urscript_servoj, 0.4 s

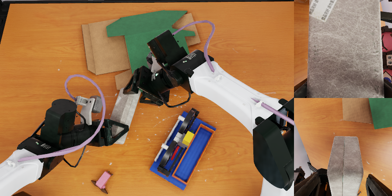R joints 36 112 86 -37 -33 54, 317 43 118, -2 67 -74, -18 -73 -66, 56. L joints -25 70 22 7 35 -36, 231 89 83, 32 -78 -53, -25 -61 75, 65. Camera -7 -6 850, 40 2 -92, 0 -100 -2
servoj([0.6243, 1.9493, 1.4972, -0.6497, -0.5819, 0.9440]) # right
rq_move(102) # right
servoj([-0.4314, 1.2187, 0.3869, 0.1300, 0.6158, -0.6289]) # left
rq_move(77) # left

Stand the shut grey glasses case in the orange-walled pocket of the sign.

servoj([0.6360, 1.9759, 1.4981, -0.6266, -0.5729, 0.9535]) # right
rq_move(100) # right
rq_move(188) # left
